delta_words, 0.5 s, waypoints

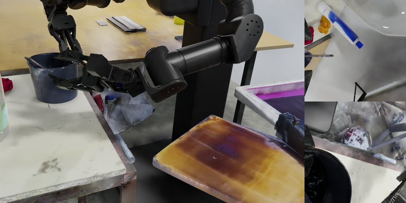R -239 431 1049, 40 76 -51, -77 -2 -64, 7. L -266 378 882, -93 0 36, 24 -74 63, 50. Camera 524, 3 47 88, 100 -6 0

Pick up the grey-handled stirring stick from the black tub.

R down 1 tipaway 0 close 7 L left 59 away 27 tipaway 1 cw 2 tipleft 1 close 18
